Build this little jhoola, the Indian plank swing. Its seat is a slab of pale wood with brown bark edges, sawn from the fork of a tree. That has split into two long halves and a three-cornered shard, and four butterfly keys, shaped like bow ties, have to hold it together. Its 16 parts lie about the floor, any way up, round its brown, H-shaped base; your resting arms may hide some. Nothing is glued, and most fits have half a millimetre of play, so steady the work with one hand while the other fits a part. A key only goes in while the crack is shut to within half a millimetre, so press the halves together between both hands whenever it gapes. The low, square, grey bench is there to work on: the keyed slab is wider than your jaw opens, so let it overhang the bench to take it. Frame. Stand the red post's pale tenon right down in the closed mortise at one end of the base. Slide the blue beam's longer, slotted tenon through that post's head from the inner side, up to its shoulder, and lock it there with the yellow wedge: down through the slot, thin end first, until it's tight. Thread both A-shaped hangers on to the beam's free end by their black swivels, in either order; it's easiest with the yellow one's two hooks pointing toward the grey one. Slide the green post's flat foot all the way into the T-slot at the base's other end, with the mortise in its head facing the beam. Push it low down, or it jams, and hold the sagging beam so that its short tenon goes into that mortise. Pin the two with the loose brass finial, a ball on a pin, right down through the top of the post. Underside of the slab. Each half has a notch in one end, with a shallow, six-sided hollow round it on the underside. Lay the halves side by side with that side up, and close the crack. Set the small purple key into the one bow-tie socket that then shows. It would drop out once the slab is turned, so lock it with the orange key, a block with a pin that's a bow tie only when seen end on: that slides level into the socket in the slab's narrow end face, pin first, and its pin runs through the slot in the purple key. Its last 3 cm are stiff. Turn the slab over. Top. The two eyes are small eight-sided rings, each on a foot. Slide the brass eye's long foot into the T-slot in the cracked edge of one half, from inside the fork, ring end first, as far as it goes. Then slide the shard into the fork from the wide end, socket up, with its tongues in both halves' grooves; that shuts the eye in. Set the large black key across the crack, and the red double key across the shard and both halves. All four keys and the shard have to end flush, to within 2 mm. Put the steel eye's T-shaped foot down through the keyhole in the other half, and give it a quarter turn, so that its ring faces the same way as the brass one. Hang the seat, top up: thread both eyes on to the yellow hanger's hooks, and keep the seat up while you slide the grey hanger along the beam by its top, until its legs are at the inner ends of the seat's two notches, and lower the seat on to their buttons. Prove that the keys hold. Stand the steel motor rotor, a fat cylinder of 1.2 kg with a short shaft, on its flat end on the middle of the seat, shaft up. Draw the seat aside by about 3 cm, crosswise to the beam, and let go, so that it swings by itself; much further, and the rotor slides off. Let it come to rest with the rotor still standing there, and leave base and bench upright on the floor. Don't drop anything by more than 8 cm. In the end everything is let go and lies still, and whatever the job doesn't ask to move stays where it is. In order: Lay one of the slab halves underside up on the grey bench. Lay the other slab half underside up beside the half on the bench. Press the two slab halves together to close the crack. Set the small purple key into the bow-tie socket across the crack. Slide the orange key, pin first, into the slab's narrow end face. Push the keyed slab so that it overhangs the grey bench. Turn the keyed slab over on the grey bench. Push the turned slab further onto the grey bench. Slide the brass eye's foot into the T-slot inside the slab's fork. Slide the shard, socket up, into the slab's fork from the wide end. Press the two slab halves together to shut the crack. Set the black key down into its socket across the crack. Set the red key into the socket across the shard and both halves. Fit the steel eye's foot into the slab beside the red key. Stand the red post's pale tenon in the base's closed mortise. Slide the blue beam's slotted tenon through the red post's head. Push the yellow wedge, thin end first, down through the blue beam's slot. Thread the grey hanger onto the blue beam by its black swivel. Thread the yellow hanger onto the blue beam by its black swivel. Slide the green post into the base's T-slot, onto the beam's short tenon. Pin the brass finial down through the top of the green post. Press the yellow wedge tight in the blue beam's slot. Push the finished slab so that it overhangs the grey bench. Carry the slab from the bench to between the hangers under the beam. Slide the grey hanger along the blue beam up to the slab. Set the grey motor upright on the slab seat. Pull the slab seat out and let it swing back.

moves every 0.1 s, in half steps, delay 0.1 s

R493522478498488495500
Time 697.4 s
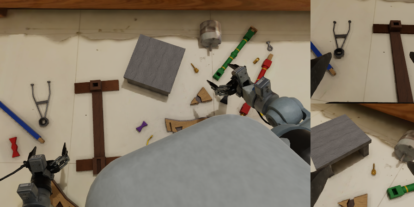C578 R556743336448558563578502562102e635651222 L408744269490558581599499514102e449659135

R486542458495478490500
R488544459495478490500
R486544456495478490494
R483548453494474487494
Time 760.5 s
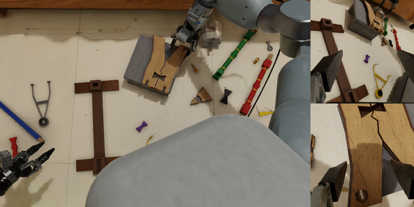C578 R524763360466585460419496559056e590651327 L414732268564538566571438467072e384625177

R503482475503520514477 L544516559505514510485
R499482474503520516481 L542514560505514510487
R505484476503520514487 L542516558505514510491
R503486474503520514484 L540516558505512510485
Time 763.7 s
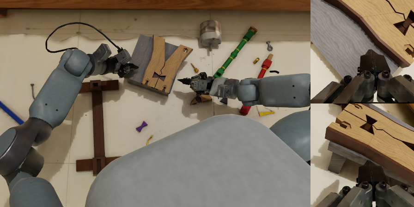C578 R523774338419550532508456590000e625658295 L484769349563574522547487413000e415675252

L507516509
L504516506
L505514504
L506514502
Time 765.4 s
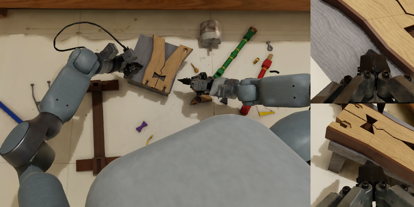C578 R523774338419550532508456590000e625658295 L488774351562575523547487413000e421677256

R479500505 L514502490
R482496508 L512502492500502500500
R488494508 L510500495
R489494507 L512500496
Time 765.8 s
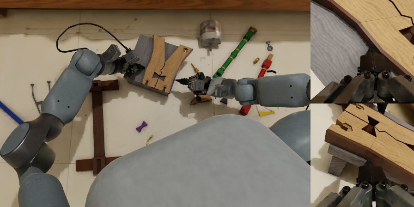C578 R521775338419550531508456590000e624659295 L490775350562575522546488412000e421677256

R487492506 L513498494
R485492505 L513498494
R489492502 L511498500
R488492498 L509500503
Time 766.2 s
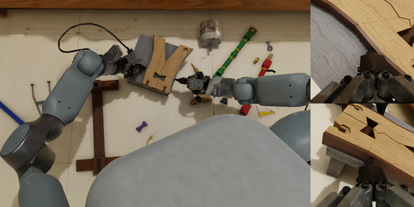C578 R520775338420551531508456590000e624659295 L491774350562575523547488412000e421678255

R490492503 L507500498
R493492506 L507498494
R495494509 L505498491
R496494511 L504498489
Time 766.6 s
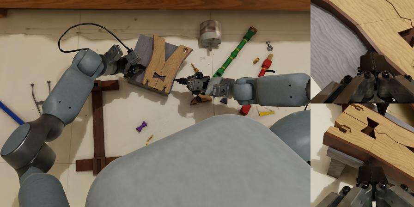C578 R520774338420551531507456590000e624659295 L491775350562575523547488412000e421678255

R495492509 L507498494
R492492504 L509500499
R492492504 L508500501
R492492504 L508498501
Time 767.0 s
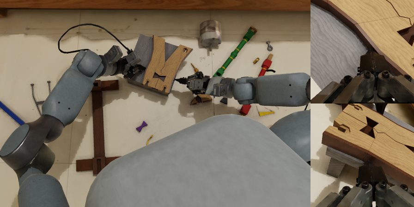C578 R520775338420551531507457590000e624659295 L491775349562575523547488412000e421678255

R497494503 L502498501
R499496502 L497498503
hold
R504500500 L497498503
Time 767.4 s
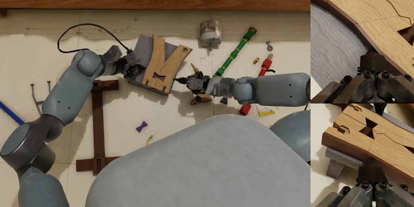C578 R520774338419550531508456590000e624659295 L491775350562575522546488412000e421678255

R509502499 L494498504
R512504496 L489498507
R517504494 L486498508
R515502495 L492498505
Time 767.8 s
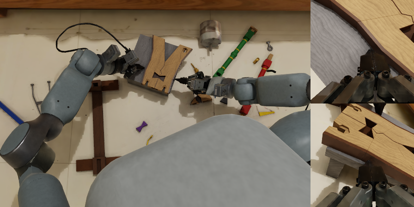C578 R521774338419549532508456590000e624659295 L489775350562575522546488412000e421677256

R508502496 L497498503
Le497492507
Le497492507
hold
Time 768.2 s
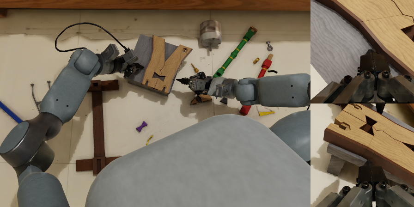C578 R522774338419550532508456590000e625659295 L489774351563575522546487412000e421676256

hold
hold
hold
hold
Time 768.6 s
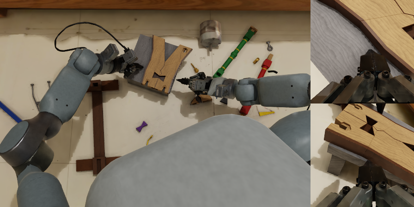C578 R522774338419550532508456590000e625659295 L488775351562575522546488412000e420676257

hold
hold
hold
R512484485495506496515
R523468468489512494515
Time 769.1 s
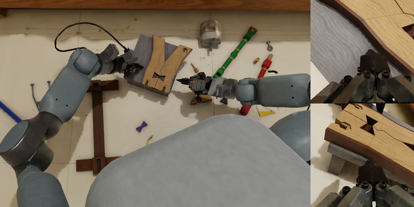C578 R522774337420550532509457590001e625658295 L488775351562575522546488412000e420676257

R499464457482520491538
R469470452477524487530
R446466446476524489533
R445466447478526490519
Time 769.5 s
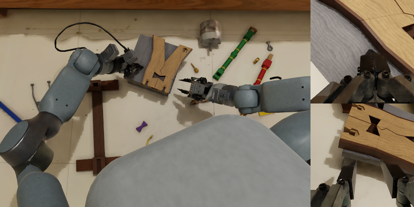C578 R523769330431562537519467592039e630651293 L488775351562575522546488412000e420676257

R444474443478524490525
R438480436478522492517
R451484454485514494511
R453490455487514495513e484544486
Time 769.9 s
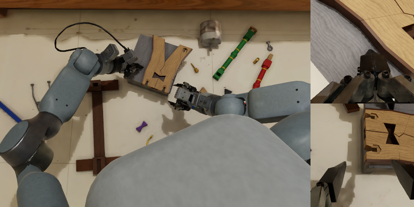C578 R514766320443573538533478592066e628655293 L488775351562575522546488412000e420676257

R455498454486518493511e475558480
R446494444483516494508
R449500447484518492500
R447508448482520491500
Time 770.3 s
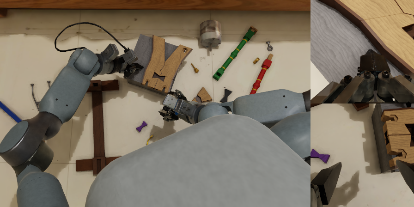C578 R506766310453580537543484589078e623665290 L488775351562575522546488412000e420676257

R452510450483516494500
R458518459486518493500
R461532456483522489500e430562493
R465528461484516492500e439542509
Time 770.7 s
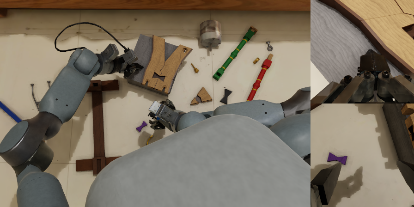C578 R498769300464587532554492584078e613678286 L488775351562575522546488412000e420676257

R470532476488514491500
R474542479486518491500
R472542472484516492500e441532504
R488526487491508495500e462508527
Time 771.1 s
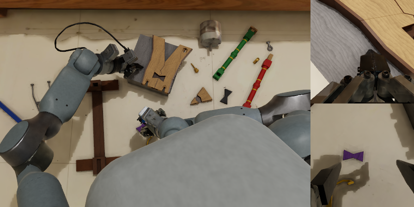C578 R492776293473593526564497577078e601687285 L488775351562575522546488412000e420676257

R487518500498506495500
R488522491493508495500
R484522486493508497500e465506519
R492520493495508496500e470500529
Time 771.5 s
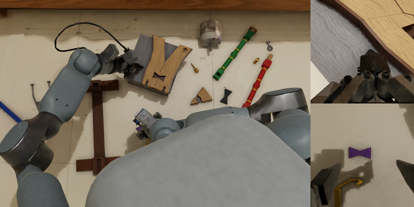C578 R490781291477595523568498573078e595689287 L488775351562575522546488412000e420676257

R490514498497504497500
R490512498497504497500
R491512495495504496500
R489510494494504498500e477498521
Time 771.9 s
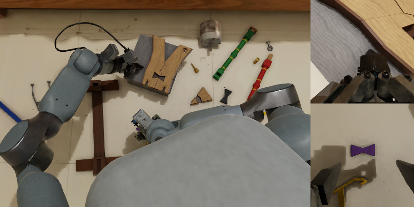C578 R489784289481596521570499571078e590690290 L488775351562575522546488412000e420676257

R491510497496504499500e477494528
R494506504
R496502500
hold
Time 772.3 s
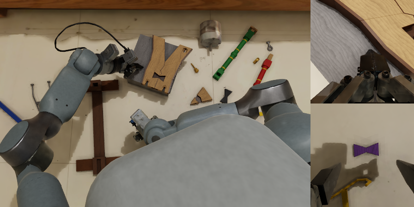C578 R488786289482597519572499570078e587690293 L488775351562575522546488412000e420676257

R497500501
R497500501
R497500501
R496498500
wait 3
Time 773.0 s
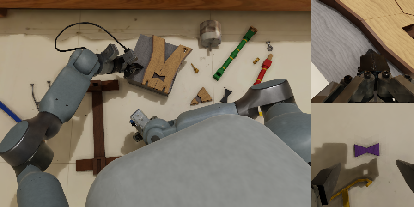C578 R488786289482597519572500570078e587690293 L488775351562575522546488412000e420676257

hold
R496522505500500500489
R492538510500500500489
R494536511500500500492
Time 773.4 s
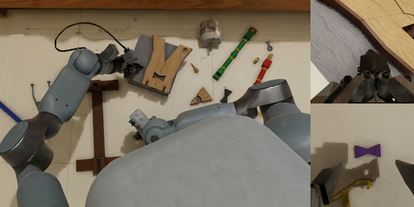C578 R487788289482597519572500569073e586690293 L488775351562575522546488412000e420676257

R497530509501500498492
R495526507500500500494e482498513
R496524505e484496515
R500516506
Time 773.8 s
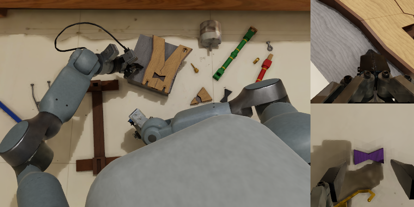C578 R486794290482597519572500569063e583691294 L488775351562575522546488412000e420676257

R497514501
R496514500
R497514503
R498514506
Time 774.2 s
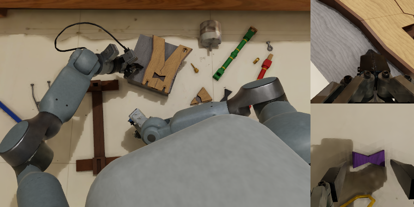C578 R486797291482597518572500569062e582690295 L488775351562575522546488412000e420676257

R497514503
R497510501502500501495e488498508
R498504499502500501495e492496510
hold
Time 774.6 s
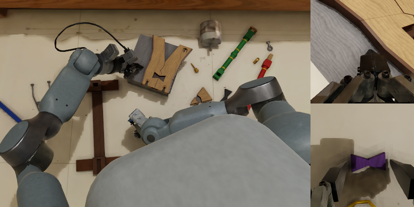C578 R485799292482596519572500569060e580691295 L488775351562575522546488412000e420676257

hold
hold
hold
R500500500500500500460
R500500500500500500460
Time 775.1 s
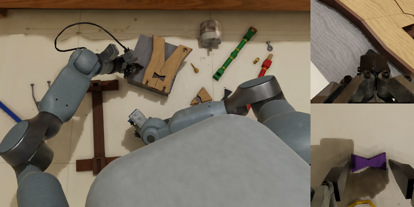C578 R485799291482596519572500569053e580690296 L488775351562575522546488412000e420676257

R500500500500500500460
R500500500500500500460
R500500500500500500460
R500500500500500500460
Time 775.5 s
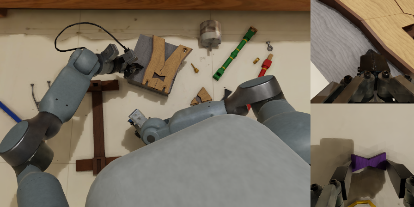C578 R485799291482596519572500569047e580690296 L488775351562575522546488412000e420676256

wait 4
R500468500 L481478493500500500514
R500436500 L463454486500500500507
R503420497499500504490 L469450486503498497532
R508422495495502507490 L493458489507498492527
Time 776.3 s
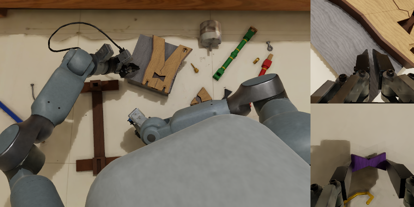C578 R486792291482597519572500569047e583689297 L483770349562575523547488413010e415674253

R515432493495504507490 L510468485505500491521
R517432494495506509490 L509478482505498491536
R521430489494506511490 L509478486507496492532
R526428486494508511490 L513482481508498490523
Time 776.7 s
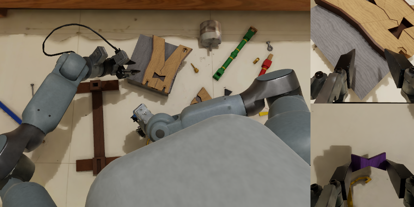C578 R489778290478596516574506567047e591684299 L483764346565570527548489413049e410674247

R518452487495504509490 L513486488507500494507
R519454494493508506490 L513490481507498492532
R529444498492516505490 L518486475511496489531
R532432501493518508490 L520490465509494488522
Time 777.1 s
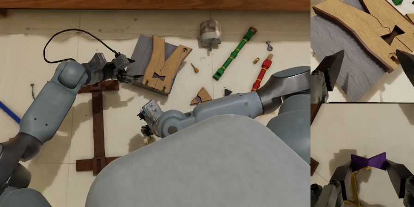C578 R493767288474596513578513561047e600680299 L485760344569565533549492413080e407675241

R520454499496510505490 L517492477505498491507
R526462512493518502490 L526500465511496487508
R537458522492530499490 L532508450518492481507
R531466526496522499490 L527520444510496485506
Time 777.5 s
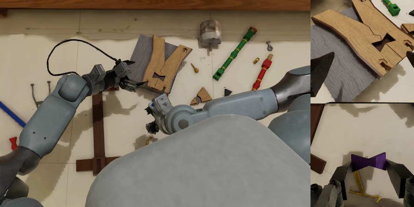C578 R499758290474596512585517549047e607675298 L489759338573555541551496414097e406678232

R518482526496520499490 L524536458512496485500e526536452
R520492539495528496490 L521544472520492480500e543546458
R517494540498524495490 L514558463511492483500
R515506552500528494490 L502540477500494494500
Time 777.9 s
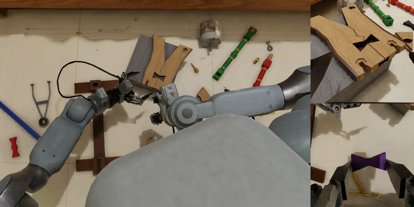C578 R503754296478597513593517534047e609673298 L494765330577540549554498416101e410684222

R512514564501534492490 L497508501
R508518576502536490490 L501498503
R503520578502534490490
R502514556502524494490
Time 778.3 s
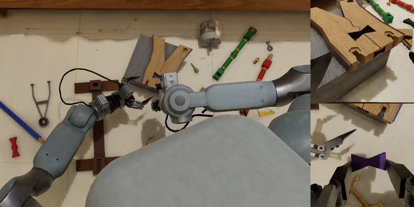C578 R506757307487598517599511511047e606676299 L494768329577539550555498417101e412686221

R502514558504524495490
R502520565503528493490e465504525
R499516559503524493490e465498530
R500516564505524491490
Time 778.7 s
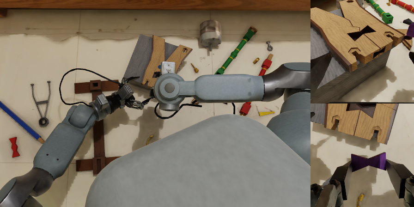C578 R505760319495598520600507493047e599678301 L494768328577539550555498417101e412686221

R497518559505524493490
R497516559505524493490
R502508539504514495490e478490526
R499506532503510497490e483484530
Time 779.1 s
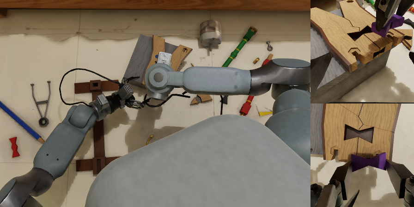C578 R505763329503597522597503478047e593679305 L494768328577539550556498417101e412686221

R500508534503510497490
R498508533503512497490
R497506525501510496490
R499504521501508498490e484482526
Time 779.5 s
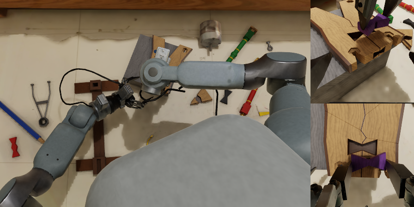C578 R505765335506597524596501471047e589678309 L494768328577539550556498417101e412686221

R499504519503506499490e489476530
R504502523505504498490
R504504518503506497490
R498504516501506498490
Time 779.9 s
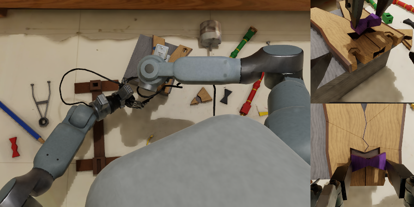C578 R504766338509597525594500466047e586675312 L494768328577539550556498417101e412686221

R498502512e489480524
R502500507e496478522
R503498510
R505500504
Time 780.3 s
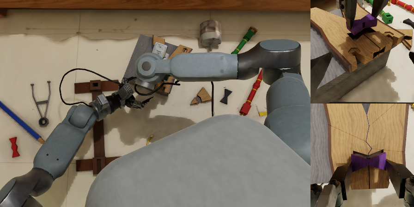C578 R504766339509597524593500464047e584673315 L494768328577539550556498417101e412686221

R503500503
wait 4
R500506500502502501490
R500512500504502500490
R501514498
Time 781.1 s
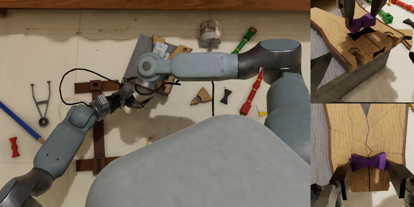C578 R504766341510596526593501464047e585673315 L494768328577539550556498417101e412686221

R498510493e494490511
R499504497e496488511
hold
hold
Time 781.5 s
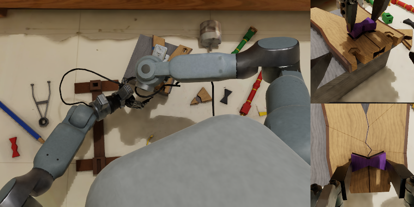C578 R504768340510596526593500464047e584672316 L494768328577539550556498417101e412686221

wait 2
R502504501
R503506499502500501490
R501508498
R501508496e496484516
R501504498e494478521
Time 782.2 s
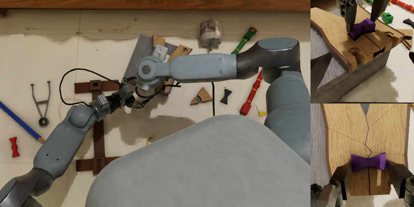C578 R504769340510596527593501463047e584672316 L494768328577539550556498417101e412686221

hold
R503500499
hold
R501500496e495484513
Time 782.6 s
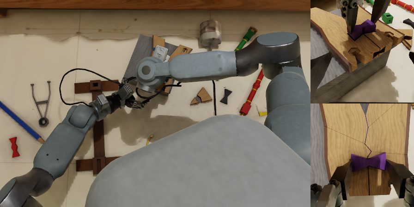C578 R504769340510596527593501464047e583669319 L494768328577539550556498417101e412686221

R500500496e494480517
R500500500
hold
R497500501
